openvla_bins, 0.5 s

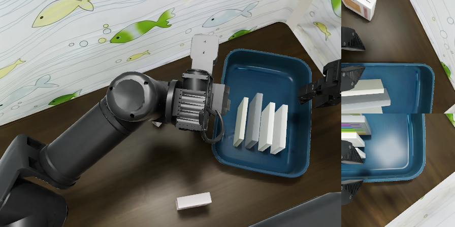R 352 -34 701, 1 23 97, 97 21 -6, 31. L 98 -22 683, 19 5 98, 97 13 -20, 30. Camera 766, 0 -35 -94

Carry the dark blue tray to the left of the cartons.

140 135 129 133 112 133 72 138 132 138 125 130 129 70
